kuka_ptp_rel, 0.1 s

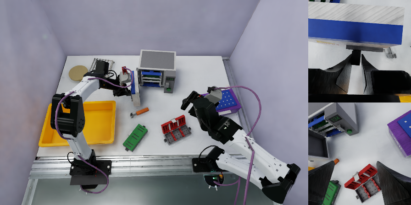R joints 42 44 44 -32 37 48, 242 -194 220, 90 0 -43, -19 -89 -41, 83. L joints -9 105 75 -34 51 59, 384 129 113, 15 -81 -57, -99 -16 -3, 18. Camera -168 7 956, 49 -2 -87, -3 -100 1

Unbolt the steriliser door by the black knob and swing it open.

L: PTP_REL {A1 1.61, A2 4.12, A3 6.56, A4 -8.34, A5 0.08, A6 6.70}
L: GRIP(13.2)
